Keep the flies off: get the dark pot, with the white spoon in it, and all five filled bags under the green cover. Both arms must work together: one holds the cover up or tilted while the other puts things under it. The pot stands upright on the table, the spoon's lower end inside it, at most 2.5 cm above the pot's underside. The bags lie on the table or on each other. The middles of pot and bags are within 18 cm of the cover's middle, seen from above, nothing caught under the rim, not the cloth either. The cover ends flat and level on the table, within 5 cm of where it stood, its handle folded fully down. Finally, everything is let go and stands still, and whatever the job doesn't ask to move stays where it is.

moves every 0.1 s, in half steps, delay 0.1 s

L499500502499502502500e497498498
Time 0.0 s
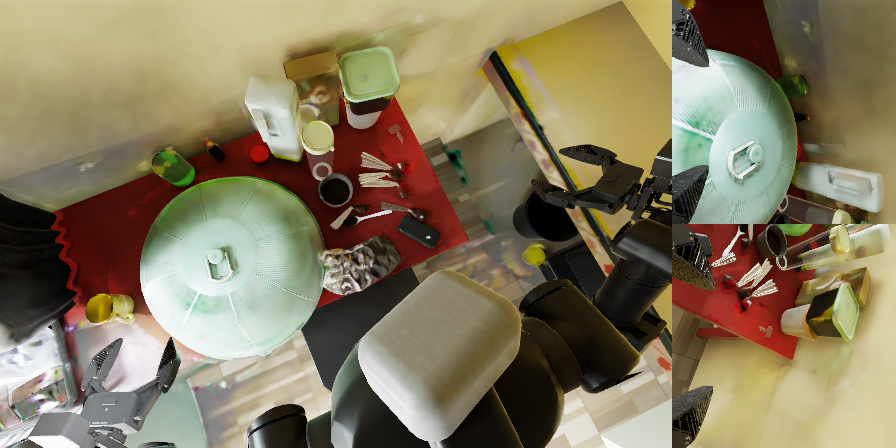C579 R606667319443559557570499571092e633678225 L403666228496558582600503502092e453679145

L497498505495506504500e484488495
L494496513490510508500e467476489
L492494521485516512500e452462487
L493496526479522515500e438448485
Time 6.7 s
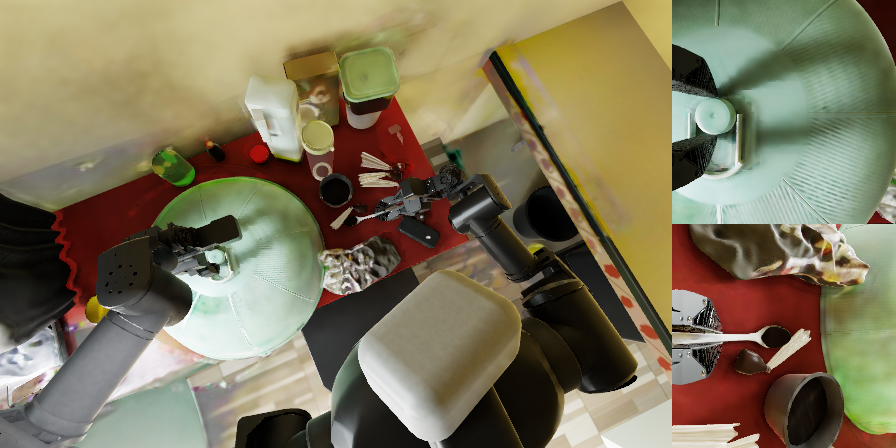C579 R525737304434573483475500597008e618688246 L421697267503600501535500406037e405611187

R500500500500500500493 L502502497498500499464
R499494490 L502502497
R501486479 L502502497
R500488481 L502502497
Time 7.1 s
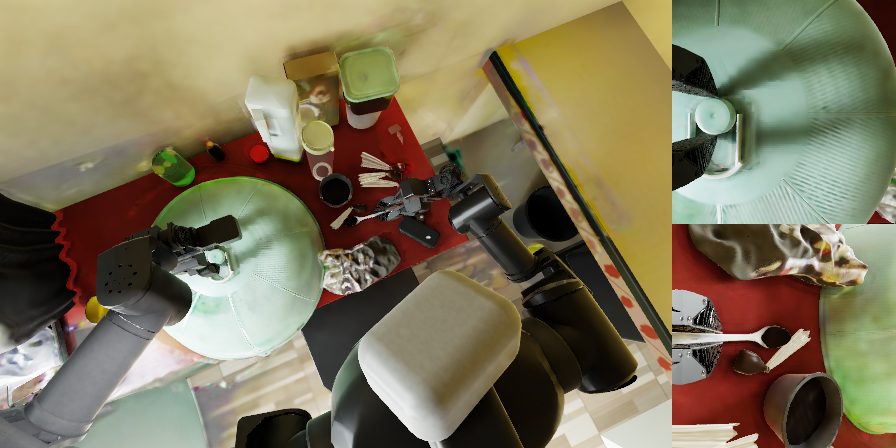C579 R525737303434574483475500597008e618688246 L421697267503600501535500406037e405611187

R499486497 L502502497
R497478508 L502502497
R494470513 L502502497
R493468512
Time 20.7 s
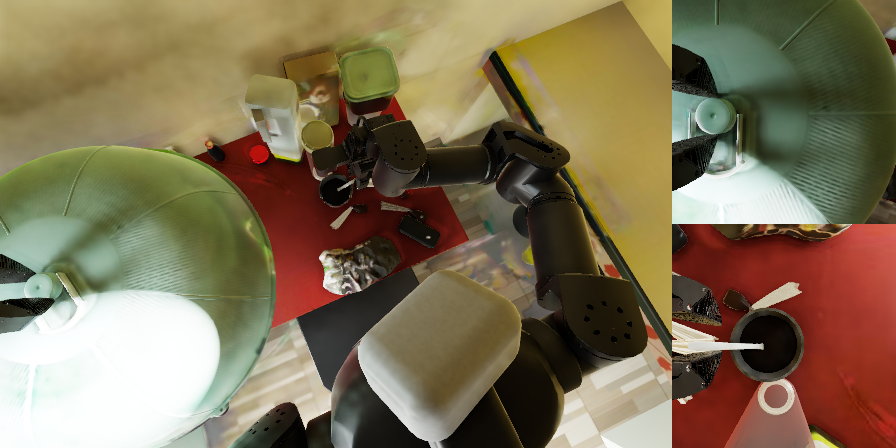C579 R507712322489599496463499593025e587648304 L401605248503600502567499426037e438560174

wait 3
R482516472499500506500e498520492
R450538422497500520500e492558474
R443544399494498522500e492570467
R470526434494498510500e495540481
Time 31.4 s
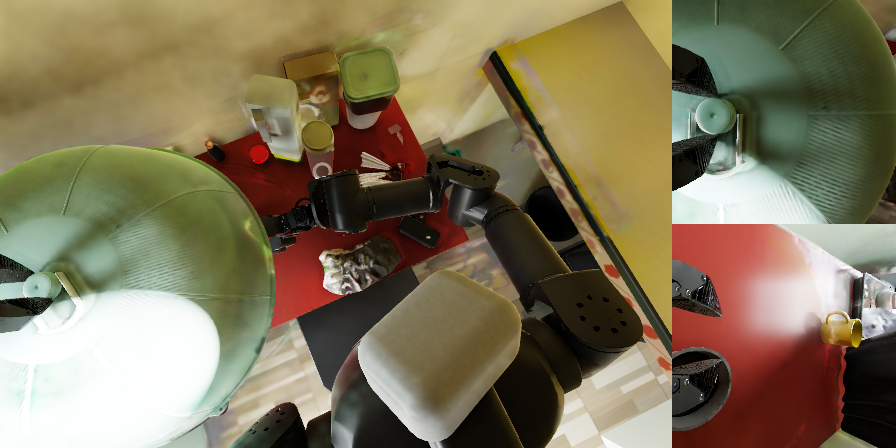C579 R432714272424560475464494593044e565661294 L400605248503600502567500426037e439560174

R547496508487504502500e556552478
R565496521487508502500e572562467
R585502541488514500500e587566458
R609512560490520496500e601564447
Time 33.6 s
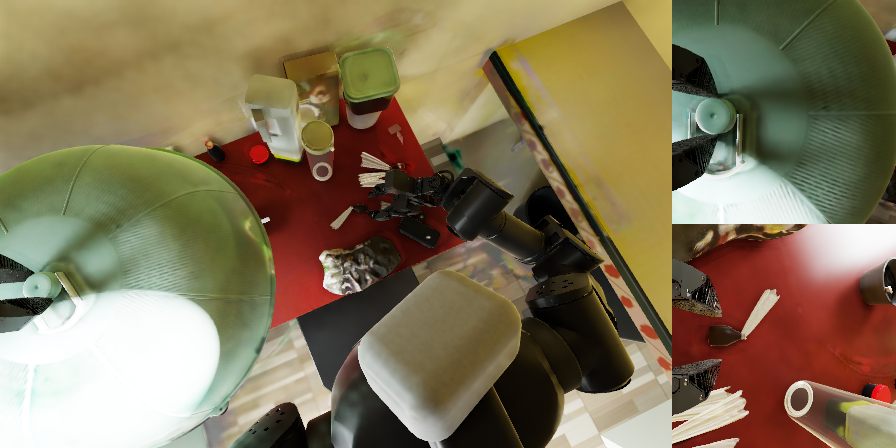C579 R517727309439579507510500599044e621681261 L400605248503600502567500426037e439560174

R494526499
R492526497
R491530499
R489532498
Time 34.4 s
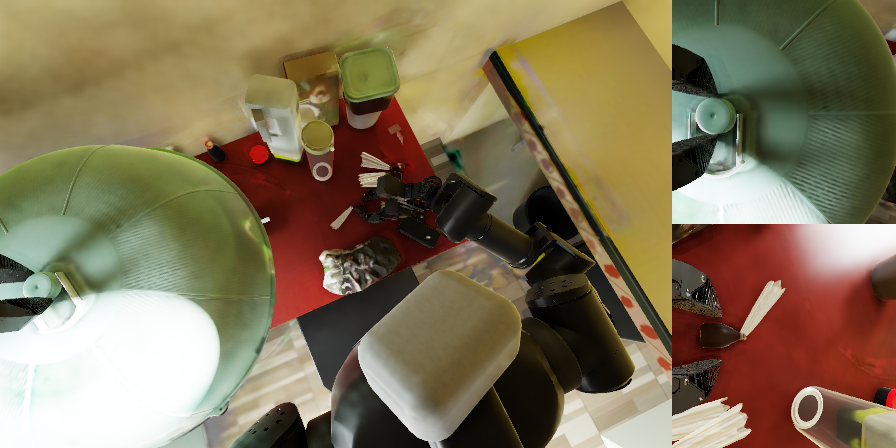C579 R514737309439579507511500599039e619683259 L400605248503600502567500426037e439560174

R500502500500500500465
R500502500500500500481
R500502500500500500481
R500502500500500500481
R503490499
R506478499
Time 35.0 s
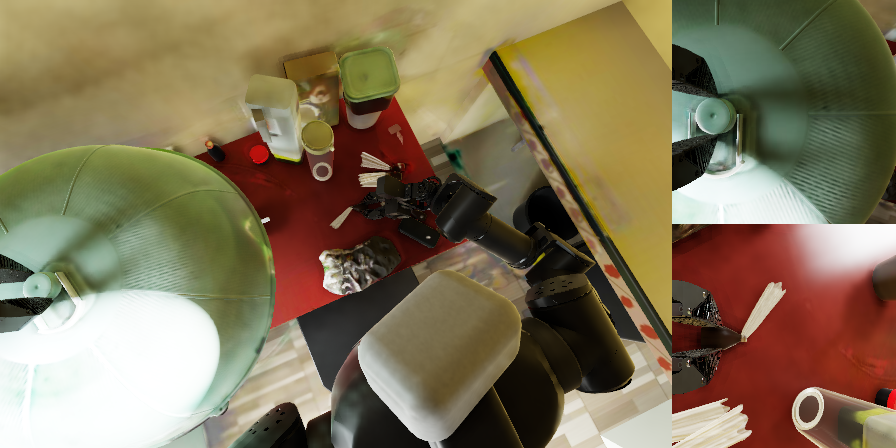C579 R514737309439579507511500599019e619683259 L400605248503600502567500426037e439560174

R507470500
R507470500
R506472501
R504472500
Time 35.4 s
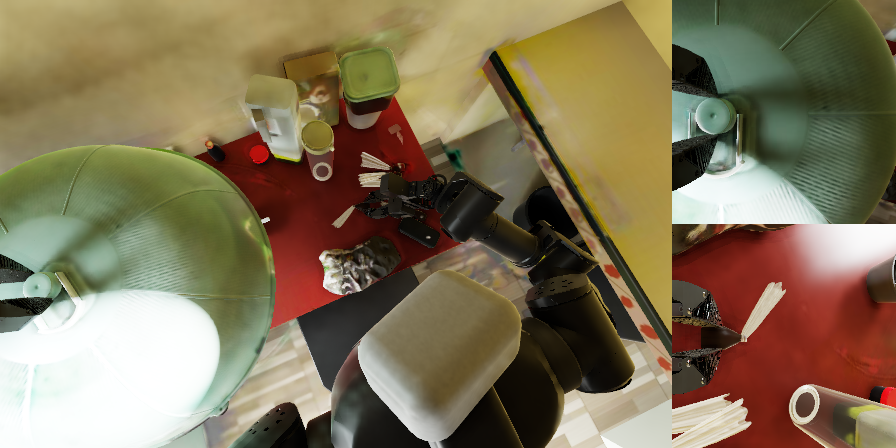C579 R516732309439579507511500599019e620682260 L400605248503600502567500426037e439560174

R506470501
R507468500
R507468500
R504472500
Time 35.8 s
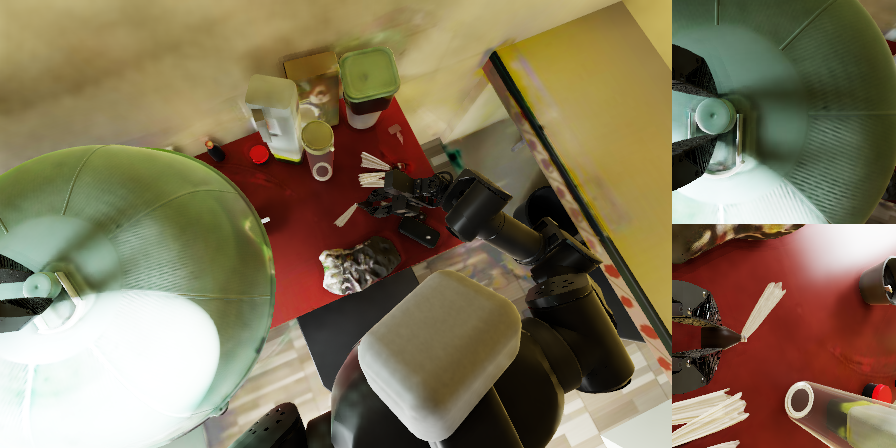C579 R517726309439579507511500599019e621681261 L400605248503600502567500426037e439560174

R502484501
R499494502
hold
hold
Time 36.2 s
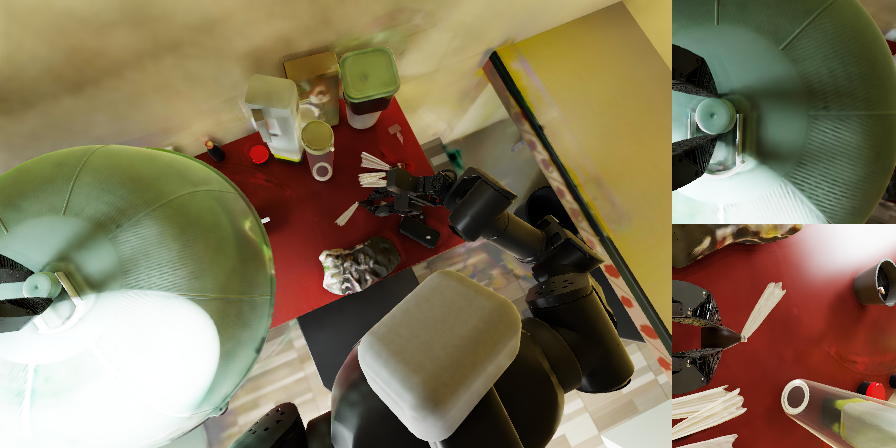C579 R518723309439579507511500599019e621681262 L400605248503600502567500426037e439560174

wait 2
R491502495497498501490e495502504
R461506483495494504490e480508509
R422508466495490509490e457516516
R384506445492484514490e437520522
R355502422491478515490e420520530
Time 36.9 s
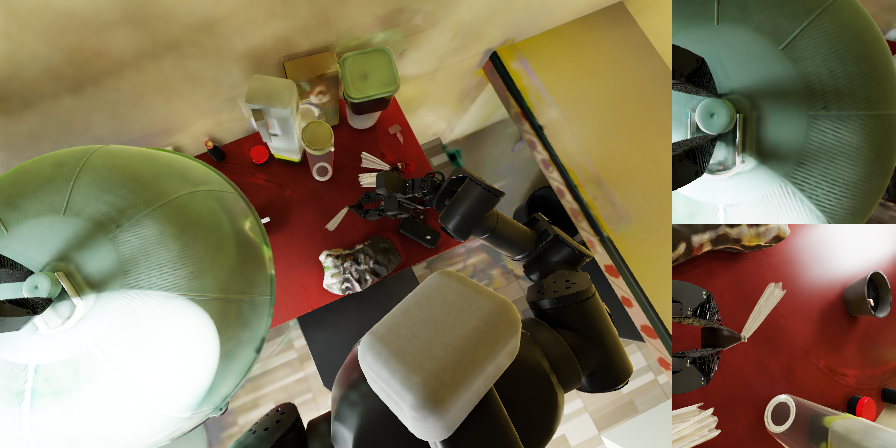C579 R507725304435576501506504600019e615682264 L400605248503600502567500426037e439560174

R340498406491474515490e404516537
R332492387494470513490e392508541
R335488375498466511490e384498543
R349486364500464507490e382486542
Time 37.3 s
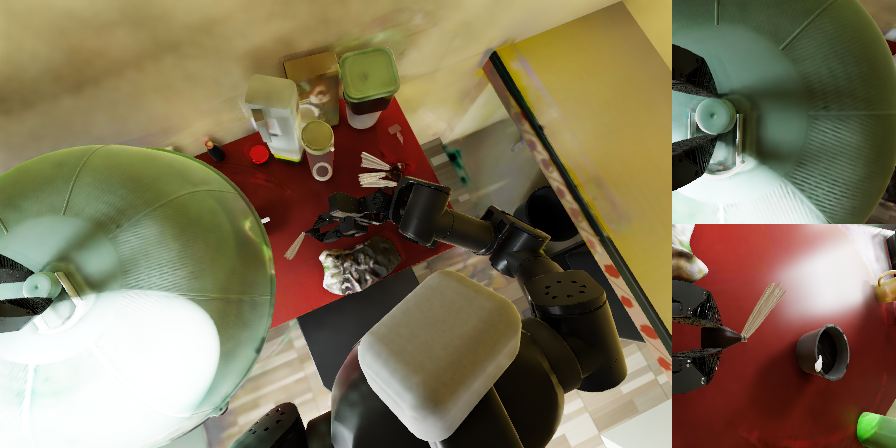C579 R475724284429569484487509599019e596685271 L400605248503600502567500426037e439560174

R373494367505466503490e387478538
R397500378509468501490e397470533
R423508393513470498490e410466527
R446512417513476498490e426468520
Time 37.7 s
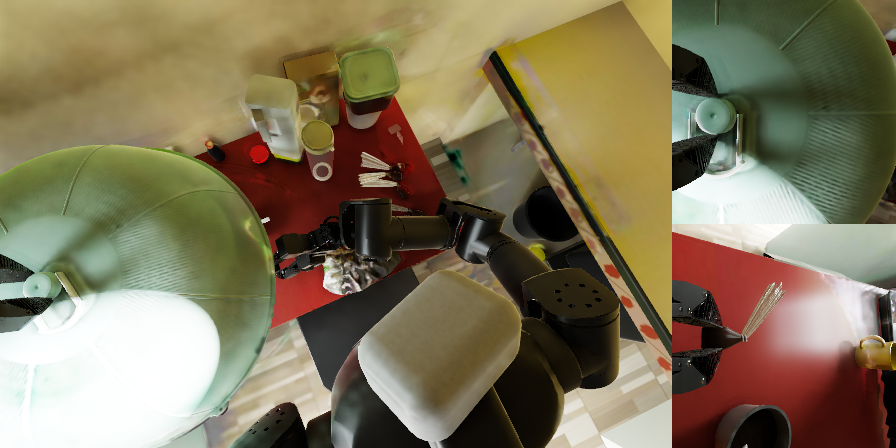C579 R451723258433568471465506593019e575681278 L400605248503600502567500426037e439560174

R464514440511484497490e447474514
R482512468508490498490e467482508
R491504488503496499490e486492503
hold
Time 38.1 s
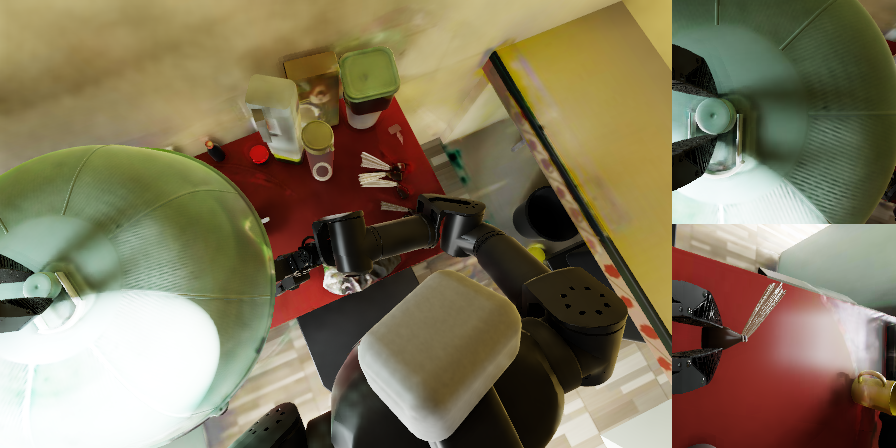C579 R444725247437571468455500589019e565676281 L400605248503600502567500426037e439560174

hold
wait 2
R500512500
R500524500
R503534499
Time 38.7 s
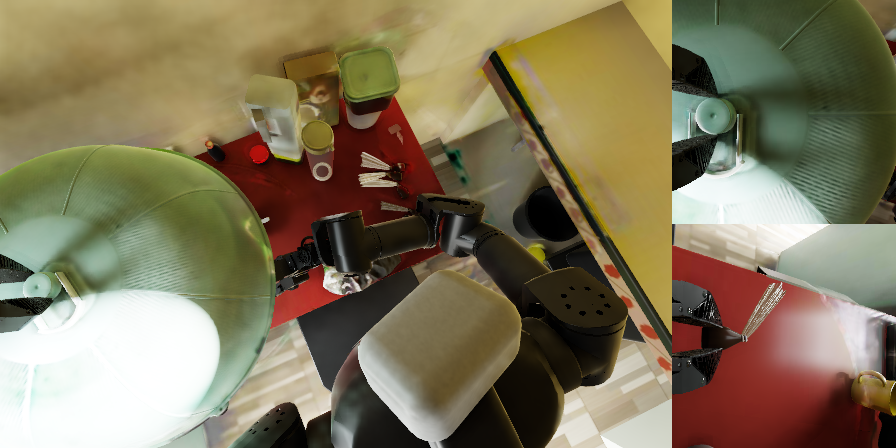C579 R444726247437570468455500589019e565676281 L400605248503600502567500426037e439560174

R503534499
R503534499501498498490
R504534500e502498504
R503534499
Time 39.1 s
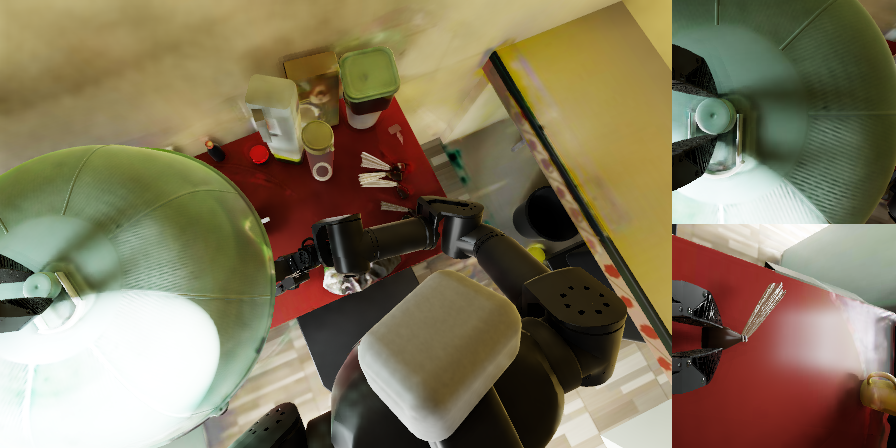C579 R444732247437571468455500589019e565677280 L400605248503600502567500426037e439560174

R503526502
R502514501502500501515
R501506498500500500515
R503504499500500500514
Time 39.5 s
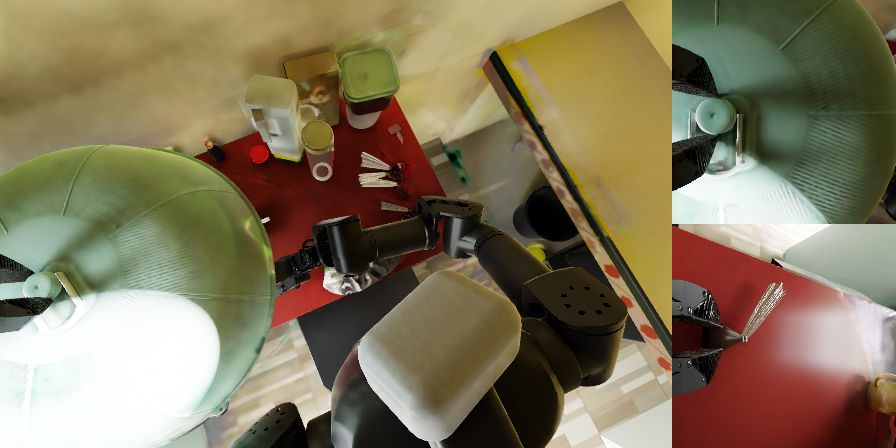C579 R444735248437571468455500589024e565677280 L400605248503600502567500426037e439560174

R503502499500500500506
hold
hold
hold
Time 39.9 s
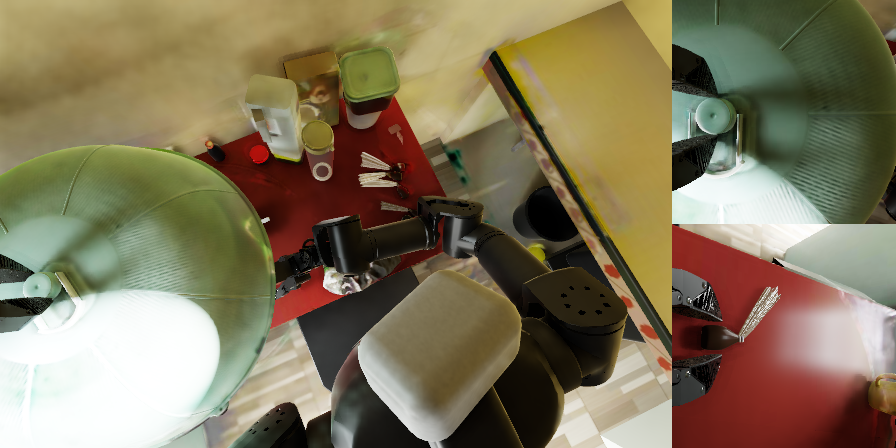C579 R444736248437571468455500589033e566677280 L400605248503600502567500426037e439560174

hold
R504490500500500500511
R506478501500500500511
R505470503500500500508
R503468507
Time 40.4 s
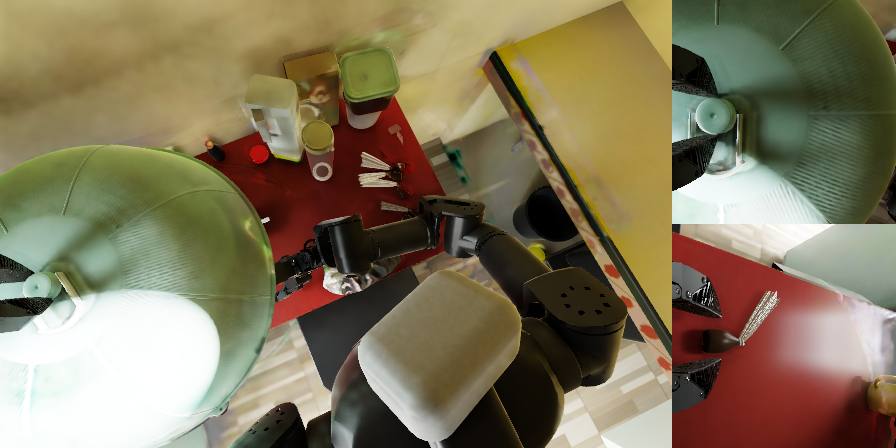C579 R445734247437571468454500589042e566677281 L400605248503600502567500426037e439560174

R505468508e502484520
R505468508e503482521
R506468509
R504474505
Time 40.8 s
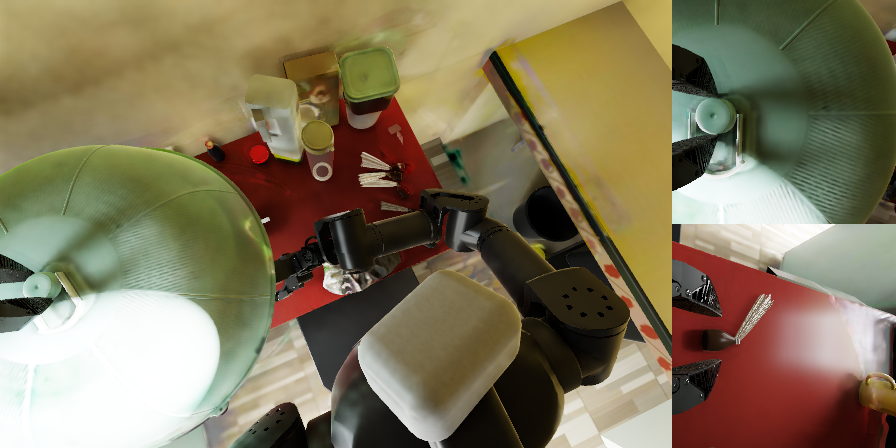C579 R447728248437571468455500589043e567675283 L400605248503600502567500426037e439560174

R500484504
R501494503
hold
hold
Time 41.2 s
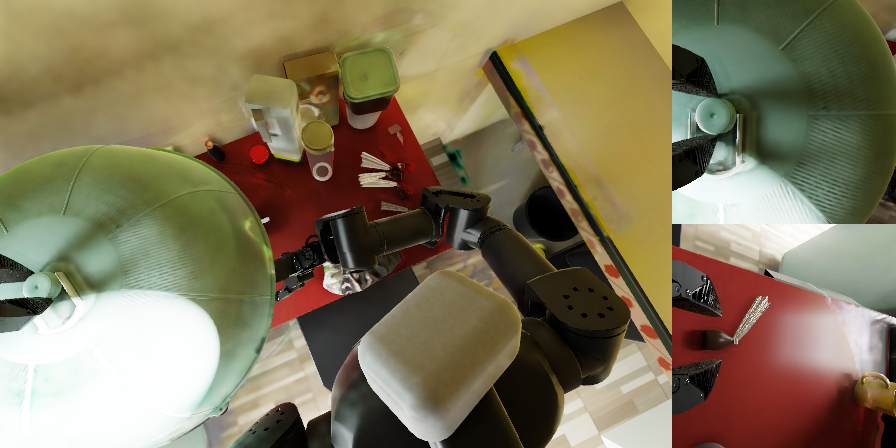C579 R447725248437571468454500589043e567674284 L400605248503600502567500426037e439560174

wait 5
R499498502e503502499
R497490501495502504500e509508494
R497480498489506507500e517520484
R500472500485510509500e526530476
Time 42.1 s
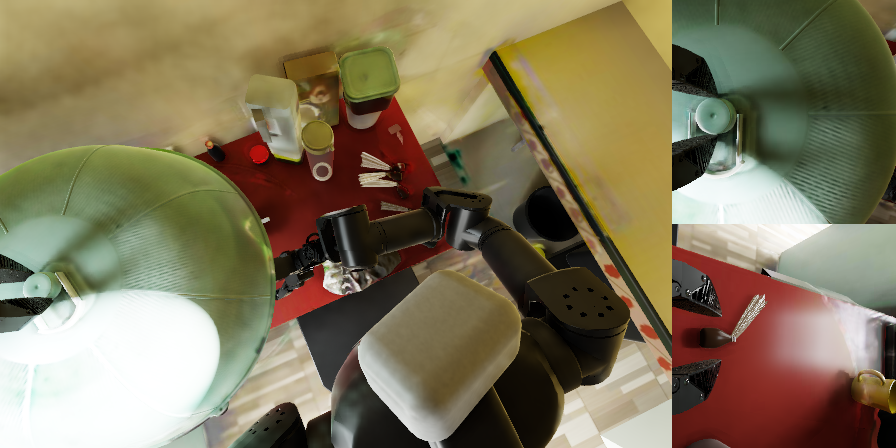C579 R447723249436569467456501590043e568675283 L400605248503600502567500426037e439560174

R502464508482514510500e533536469
R506462520478516512500e541540460
R512462533477520514500e549544451
R526466549477526514500e559546442
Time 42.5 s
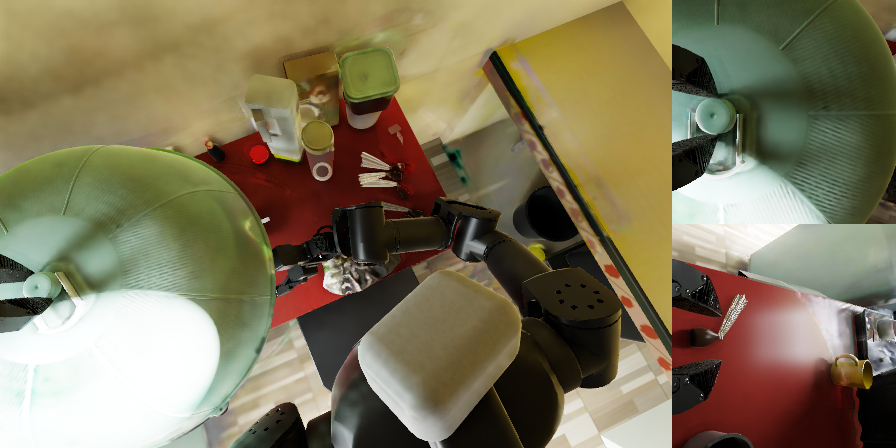C579 R447716252427559466464510593043e575682277 L400605248503600502567500426037e439560174

R540474565478530512500e566544435
R560488582480532509500e573538428
R580502592482534506500e577532421
R602516598485538502500e583526415
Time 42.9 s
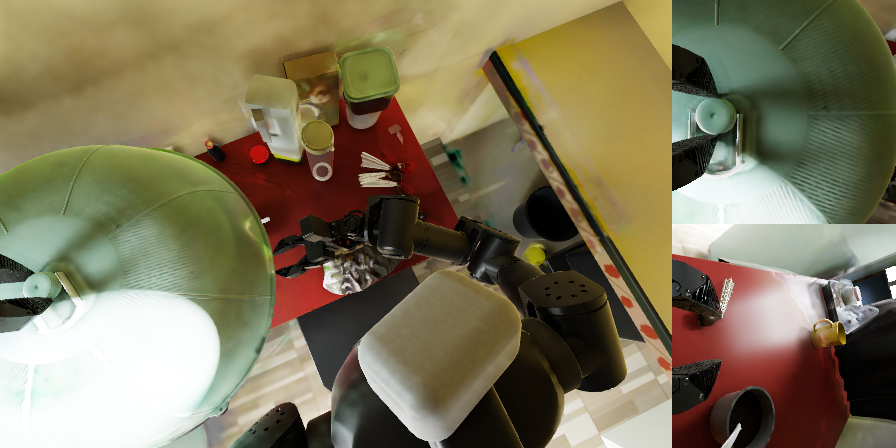C579 R456711266417549474482520596043e589689264 L400605248503600502567500426037e439560174

R622528599488540500500e589516409
R643540596493538493500e590504408
R660546587497536489500e589494409
R671548577501534484500e588482411
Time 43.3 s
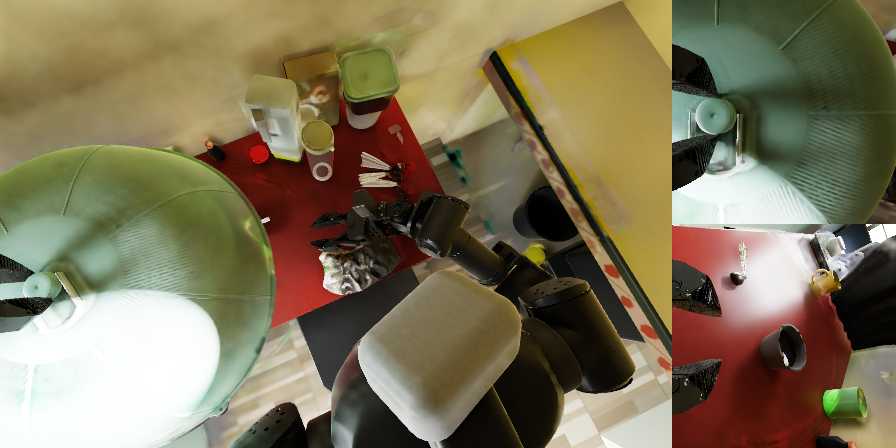C579 R482716286413549494508526596043e606692247 L400605248503600502567500426037e439560174

R680546562503532480500e586472414
R683540547505528477500e582462417
R679532533506522475500e577454425
R671522524507518474500e569450434
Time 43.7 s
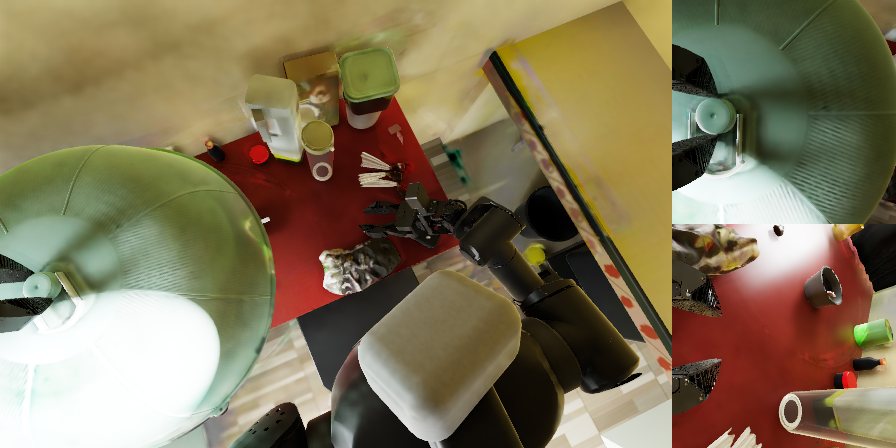C579 R517724298422561513531521593043e622686231 L400605248503600502567500426037e439560174

R658514515508516472500e562448442
R641506507508512472500e554446451
R621500502508508476500e547450458
R600496498505504480500e539454468
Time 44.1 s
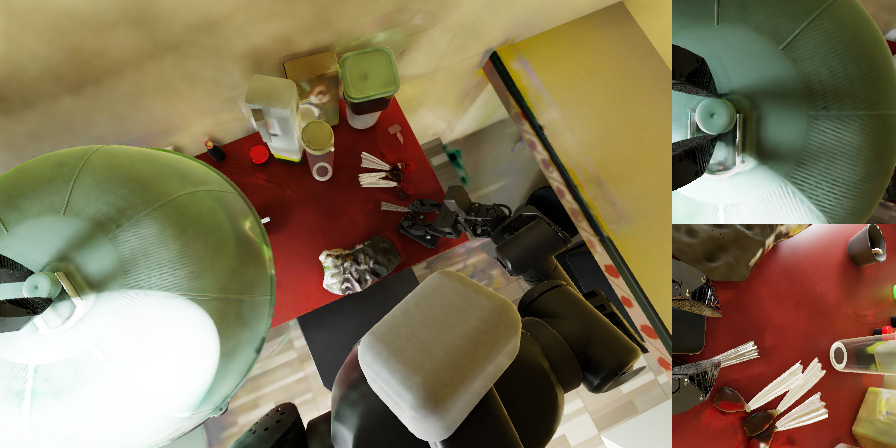C579 R547726302436573524543508590043e634676220 L400605248503600502567500426037e439560174

R579496497504502482500e531462477
R558494498504502486500e521472485
R533496497503500492500e512482488
R514500497e505492496
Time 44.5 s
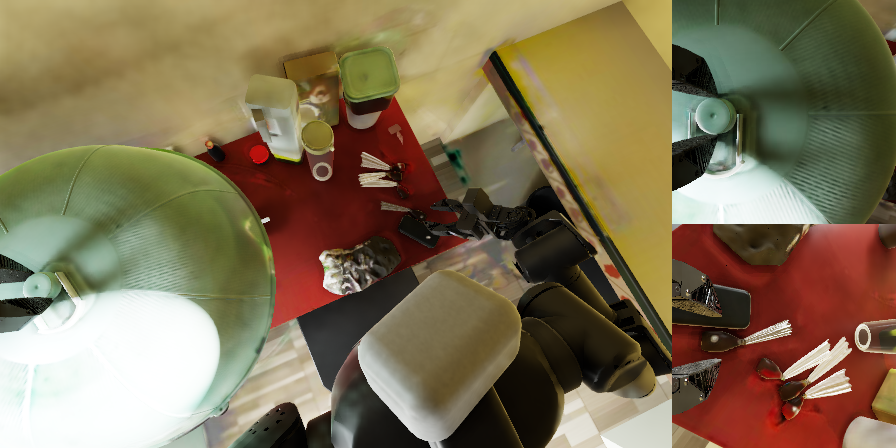C579 R561725302444578527545501589043e640669216 L400605248503600502567500426037e439560174

R504502498
hold
hold
hold
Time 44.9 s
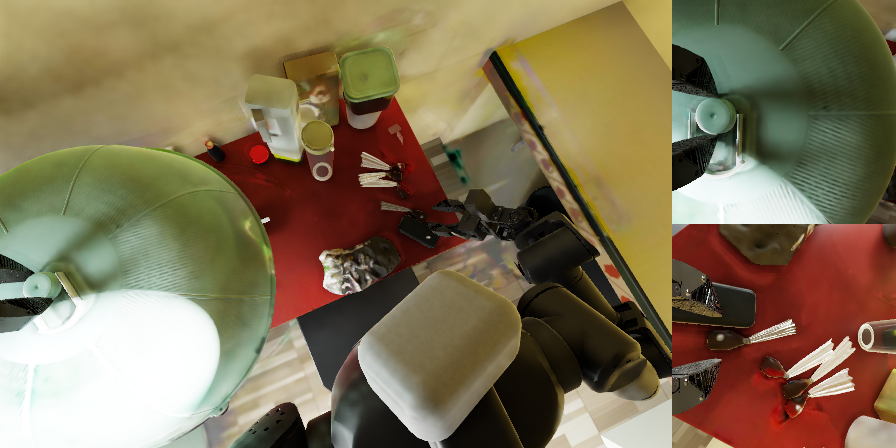C579 R562725301445579528545500589043e640669215 L400605248503600502567500426037e439560174

R490500505500496500487
R479500511500490500487
R472502511499486502489
R472502511499486502495
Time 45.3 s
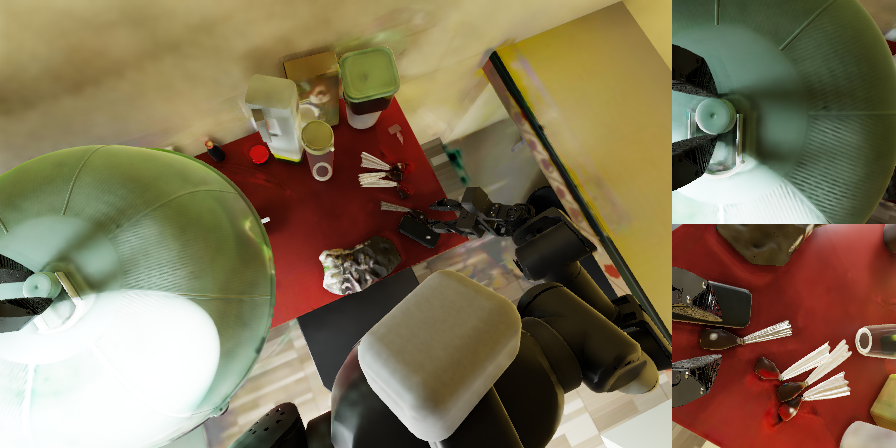C579 R560725303444579525541500591033e641669219 L400605248503600502567500426037e439560174

R472502511499486502500
R471500513499486502500
R471500513499486502500
R469500512502486501500
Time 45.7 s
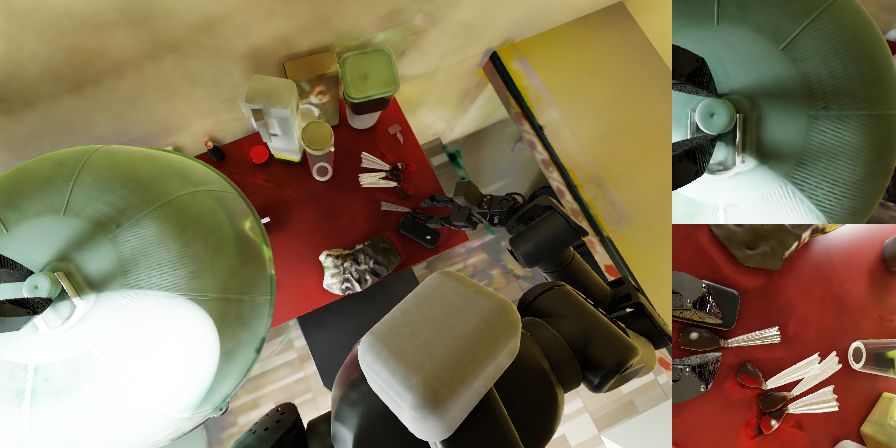C579 R555725305441578519532501595030e642670228 L400605248503600502567500426037e439560174

R470502510502486501500
R473502509499488502500
R474500512499488502500
R471500513501486503500
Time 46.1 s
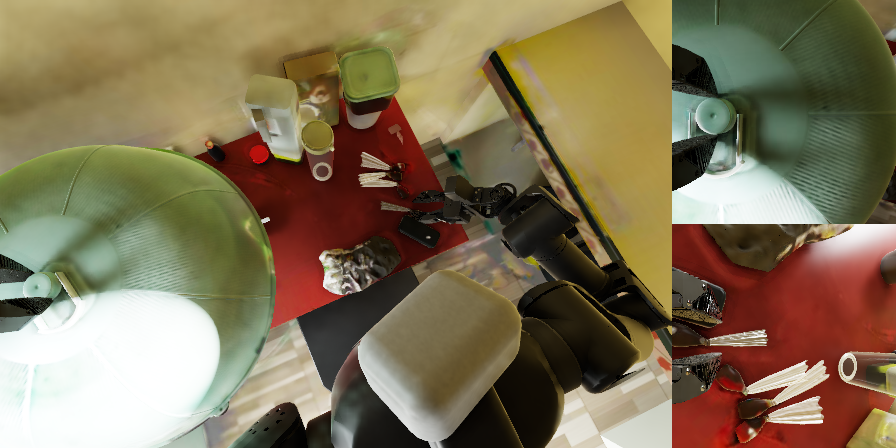C579 R549725307439578514523500597030e642670236 L400605248503600502567500426037e439560174

R469500512499486502500
R472502511500486500500
R472500511500486500500
R482514506500492500500
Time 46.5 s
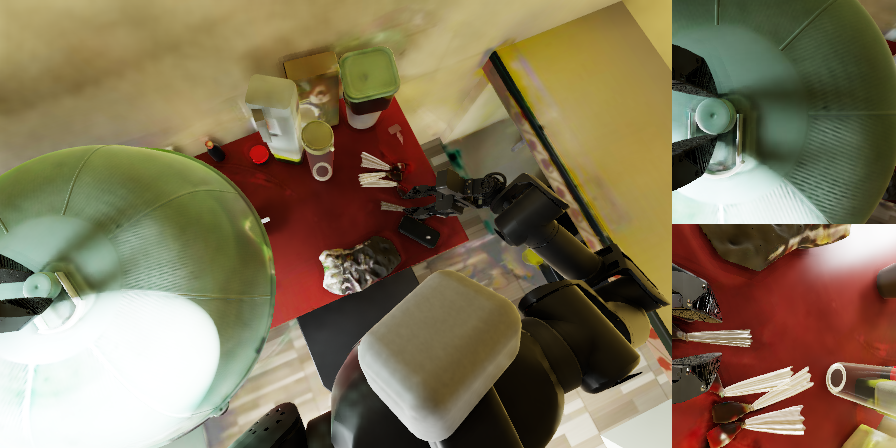C579 R544725310437577508513500599030e641670244 L400605248503600502567500426037e439560174

R489524503
R494532499
R494532499
R496522500
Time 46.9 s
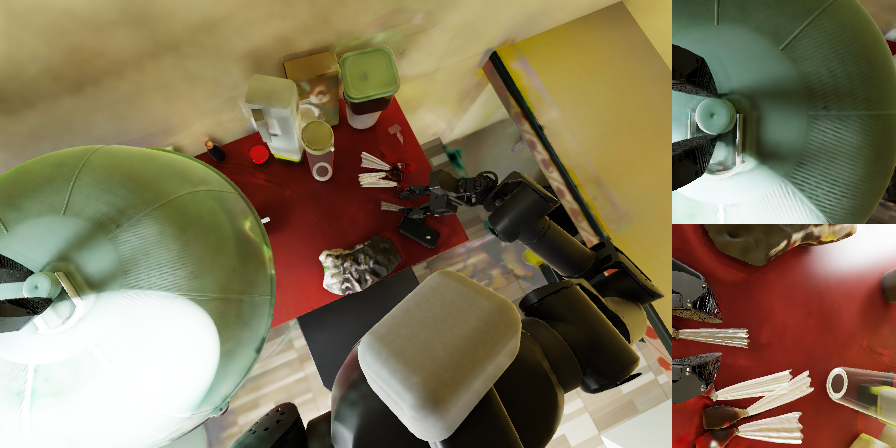C579 R541729310437577507511500599030e640671247 L400605248503600502567500426037e439560174

R496522500
R494526501
R494532499
R494532499
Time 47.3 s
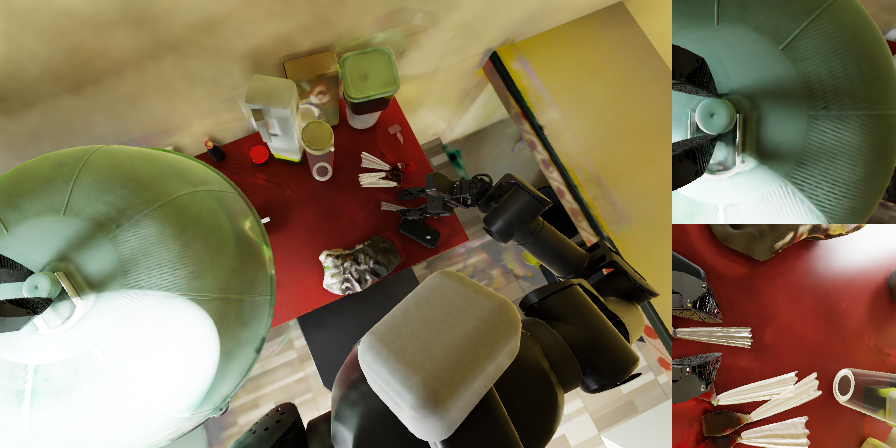C579 R541734311437577507511500599030e638672246 L400605248503600502567500426037e439560174

R494522499
R497510501499500502470
R497502501499500502470
R500502500498502499478
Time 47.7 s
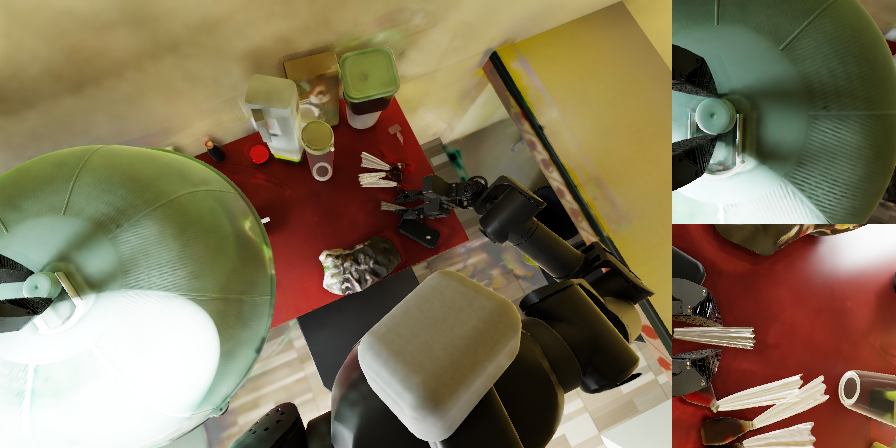C579 R540737311436577507511500599019e638673246 L400605248503600502567500426037e439560174

R499502497498500499486
R497500498500500500486
R498500499500500500486
R501488498
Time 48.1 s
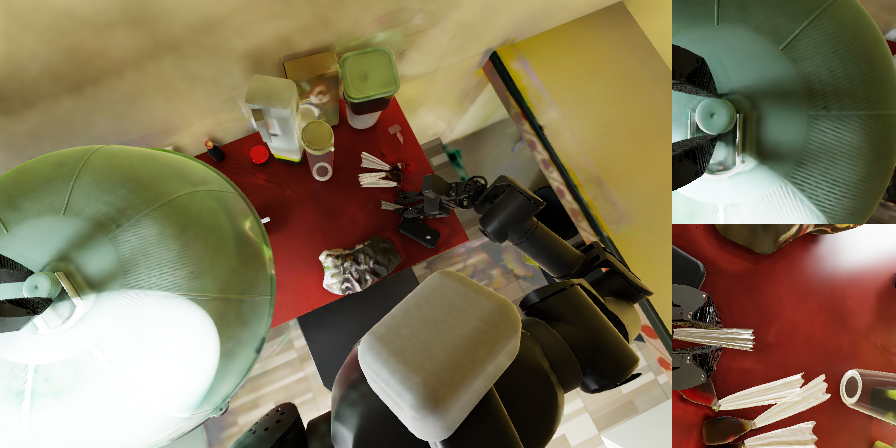C579 R540737311437577507511500599014e637673246 L400605248503600502567500426037e439560174

R504478498
R503478499
R502480497499482502490
R503478495498466503490
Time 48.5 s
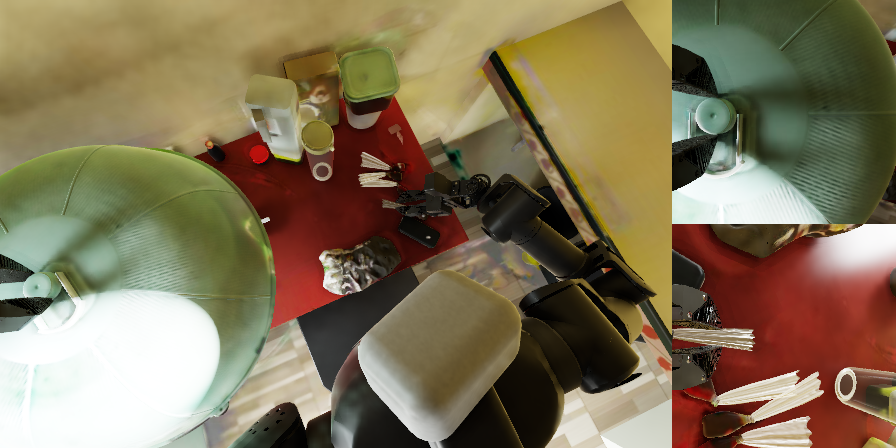C579 R540734310436577505509501600014e638672247 L400605248503600502567500426037e439560174

R510478504501462503490
R508478503501464503490
R506478501499462502490
R506478501498462503490
